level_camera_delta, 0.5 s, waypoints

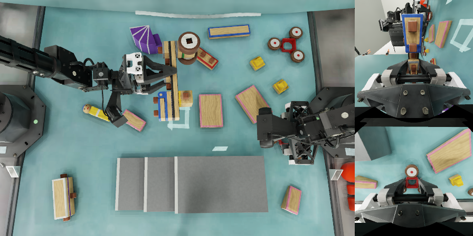R 304 642 85, 2 100 0, 3 0 100, 40. L -10 538 225, 100 1 7, -1 100 0, 31. Camera 668, 1 98 21, 100 -1 0

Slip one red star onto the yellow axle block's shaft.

R366354514500496501460 L500500500500500500469
